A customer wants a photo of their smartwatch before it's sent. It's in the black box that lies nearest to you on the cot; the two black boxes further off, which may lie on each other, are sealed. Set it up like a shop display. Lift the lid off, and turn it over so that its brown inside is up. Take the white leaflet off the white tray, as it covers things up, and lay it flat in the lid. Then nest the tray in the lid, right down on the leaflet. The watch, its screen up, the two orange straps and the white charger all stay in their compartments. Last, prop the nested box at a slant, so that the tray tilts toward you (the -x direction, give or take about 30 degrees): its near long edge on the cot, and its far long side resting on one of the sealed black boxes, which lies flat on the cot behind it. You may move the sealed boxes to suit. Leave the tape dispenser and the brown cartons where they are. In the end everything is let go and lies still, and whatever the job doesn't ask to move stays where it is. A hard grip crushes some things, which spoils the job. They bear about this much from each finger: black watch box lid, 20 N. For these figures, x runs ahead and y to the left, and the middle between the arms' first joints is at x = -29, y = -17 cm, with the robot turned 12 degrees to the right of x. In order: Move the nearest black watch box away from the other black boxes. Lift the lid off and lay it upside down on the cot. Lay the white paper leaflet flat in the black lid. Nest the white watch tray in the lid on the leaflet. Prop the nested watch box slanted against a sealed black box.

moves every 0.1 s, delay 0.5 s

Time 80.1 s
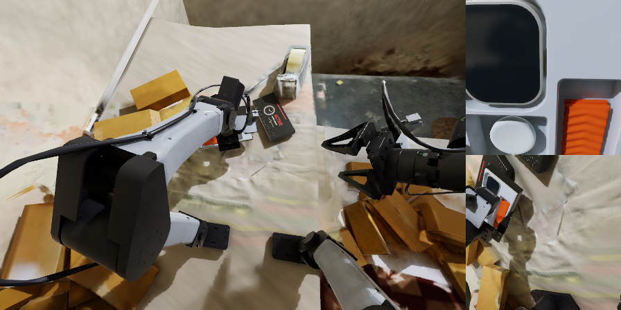C568 R547590281445574538554566448098 L482630323497593536514537408092

L499504501
L499502501
L498501501
hold
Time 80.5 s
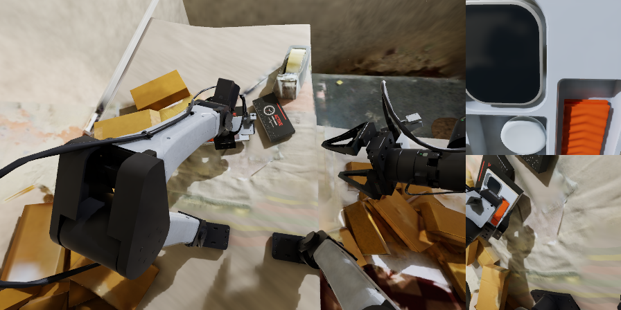C568 R547590281445574538554566448098 L480632325497592540506540408092

hold
hold
hold
hold
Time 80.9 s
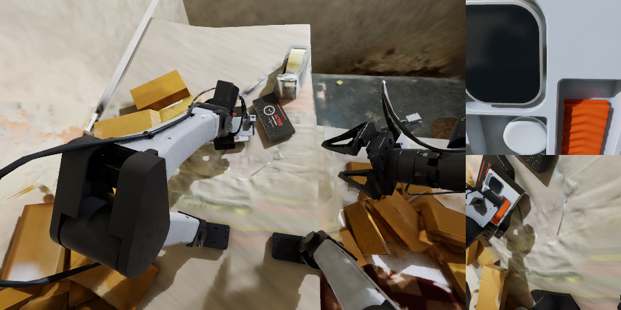C568 R547590281445574538554566448098 L480633326498591541504541409092

hold
hold
hold
hold
L500502500
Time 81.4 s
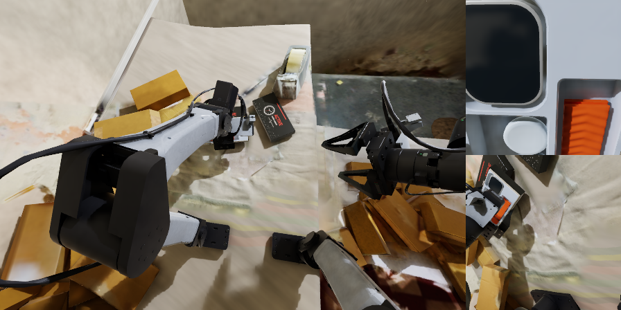C568 R547590281445574538554566448098 L480633326498591541504541409092

L500505500
L500505499
L500507499
L500509499
L500509499
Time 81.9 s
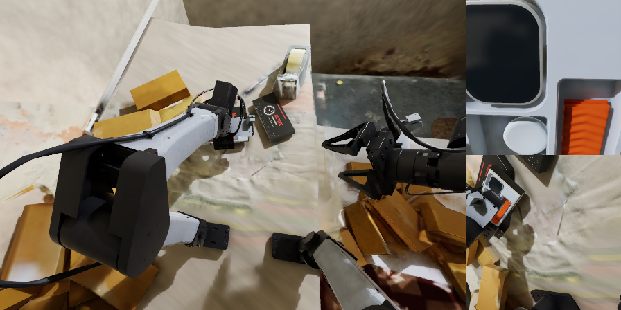C568 R547590281445574538554566448098 L480633326498591541504541409092

L500510498
L500510499
L500512499
L500500500500500500500
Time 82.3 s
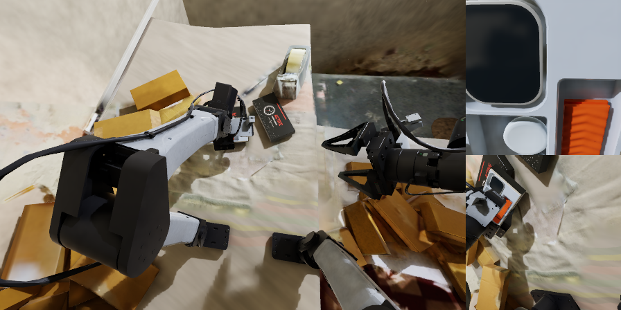C568 R547590281445574538554566448098 L480634326499591542504542409092

hold
hold
L500499499
L500498498
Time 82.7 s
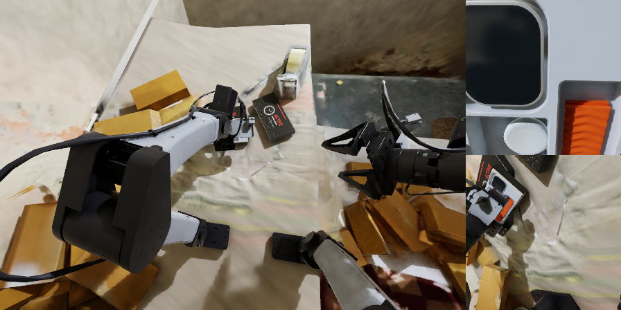C568 R547590281445574538554566448098 L480636327499590543504543410092

L500497498
L500496498
L500496498
L500496498500500500514
L501496498500500500507
L500497498
L501496499
L501496500
L501497500
L501495500502500499500
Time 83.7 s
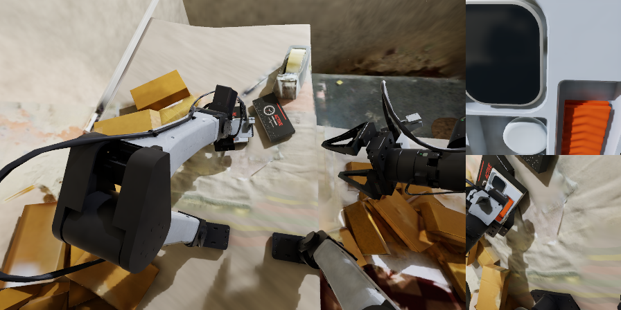C568 R547590281445574538554566448098 L480636326499590543504543410096

L501492499
L501489498504500499500
L501488497504500499500
L501487497505500498500
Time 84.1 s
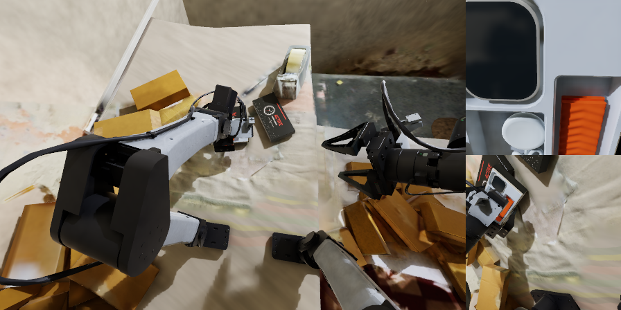C568 R547590281445574538554566448098 L480635326499590543504543410097

L501485497505500498500
L501483497506500498500
L501481497507500498500
L497475486501499500500
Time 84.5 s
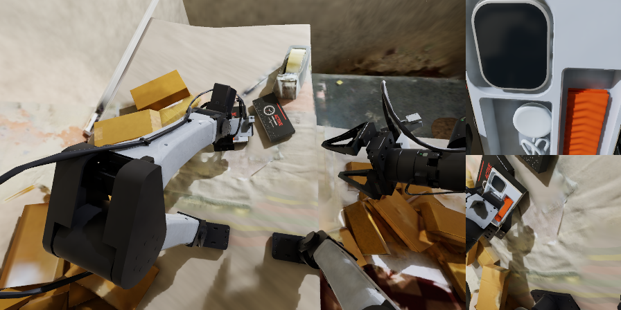C568 R547590281445574538554566448098 L480632326500589546504546411097

L493470475494499502500
L492462474493499502500
L495450484497499501500
L499462495
